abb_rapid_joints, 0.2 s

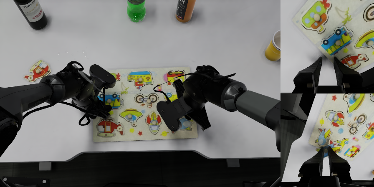R joints 41 100 -52 -1 47 -81, 221 -126 63, -1 1 -100, 87 50 -1, 12. L joints -35 106 -50 2 36 2, 245 143 18, 0 0 -100, -60 -80 0, 33. Camera 5 1 853, 32 0 -95, 0 -100 0
T_ROB_R: MoveAbsJ [40.9,100.3,-52.0,-0.9,46.9,-80.6], vmax, fine, tool0;
T_ROB_R: g_MoveTo 11.6;
T_ROB_L: MoveAbsJ [-34.6,106.2,-49.5,1.7,35.6,2.2], vmax, fine, tool0;
T_ROB_L: g_MoveTo 32.9;

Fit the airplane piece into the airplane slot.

T_ROB_R: MoveAbsJ [46.1,99.2,-48.1,-2.4,43.2,-103.5], vmax, fine, tool0;
T_ROB_R: g_MoveTo 0.0;
T_ROB_L: MoveAbsJ [-35.1,108.2,-49.6,2.2,35.8,1.7], vmax, fine, tool0;
T_ROB_L: g_MoveTo 34.2;
